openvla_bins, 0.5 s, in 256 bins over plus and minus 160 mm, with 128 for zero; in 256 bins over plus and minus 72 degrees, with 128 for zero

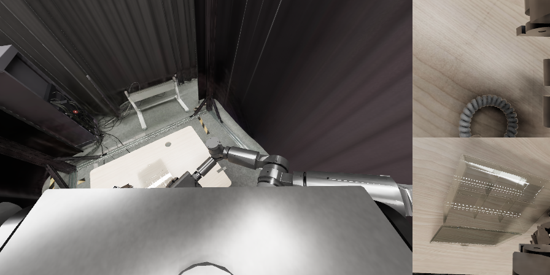R -150 273 610, -41 22 88, 88 -16 45, 123, tips -62 -29 152, -102 -168 146, -78 -190 142, -6 -89 63. L -446 369 664, 7 66 74, -6 -74 67, 45, tips -57 83 128, -64 134 124, -41 159 128, -11 105 31. Base. Camera 796, 0 -57 -82

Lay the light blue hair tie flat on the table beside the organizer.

128 128 128 128 128 128 255 128 128 128 128 128 128 128 128 128 128 128 128 129 113 98 128 128 127 140 128 121 133 123 139 132 123 140 129 128 128 128 128 128 128
